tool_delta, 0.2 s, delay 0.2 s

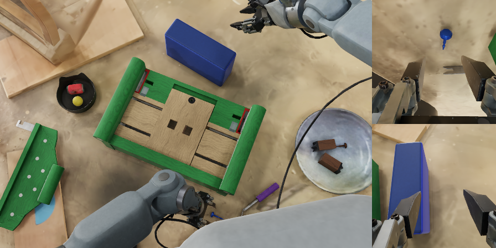R 148 971 586, -56 74 37, 55 1 83, 52. L 75 1157 46, 40 91 -14, 34 0 94, 43. Camera 1221, 0 96 27, 100 0 0

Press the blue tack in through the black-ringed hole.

R500500500500500500499 L500504499499500500501
